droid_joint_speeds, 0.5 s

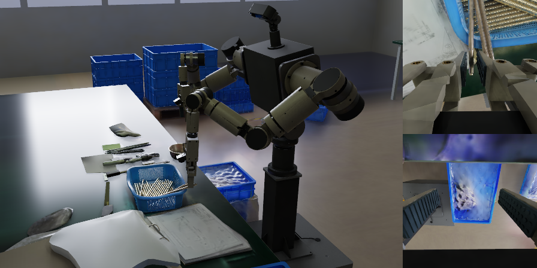R joints 155 -62 54 118 73 -131 -113, 282 -438 115, -1 4 -100, 2 -100 -4, 76. L joints -147 -107 127 -73 -16 116 -31, 484 246 104, 4 -1 -100, -24 -97 0, 13. Camera 967 1675 845, -32 -88 -34, -94 35 0

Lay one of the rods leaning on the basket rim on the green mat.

[0.00, 0.00, 0.00, 0.00, 0.00, 0.00, 0.00, 0.00, 0.00, 0.06, 0.08, 0.00, -0.09, -0.06, -0.05, 1.00]
